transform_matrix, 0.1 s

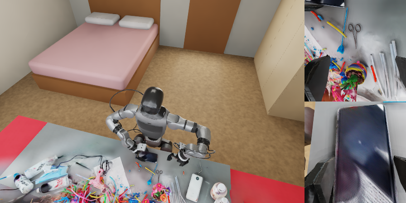R 125 -11 16, 0 73 -69, 100 0 0, 71. L 187 192 160, 10 -42 -90, -7 90 -43, 80. Camera 664 195 1141, -67 -20 -71, -28 96 0
right matrix: 0.003 1.000 -0.003 0.125 0.687 0.000 0.727 -0.011 0.727 -0.004 -0.687 0.016; gripper: 0.071
left matrix: -0.993 -0.066 0.096 0.187 -0.101 0.901 -0.423 0.192 -0.059 -0.430 -0.901 0.160; gripper: 0.080

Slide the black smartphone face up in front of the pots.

right matrix: 0.007 1.000 -0.001 0.125 0.697 -0.004 0.717 -0.013 0.717 -0.005 -0.697 0.009; gripper: 0.031
left matrix: -0.993 -0.066 0.095 0.187 -0.101 0.901 -0.422 0.192 -0.058 -0.429 -0.901 0.159
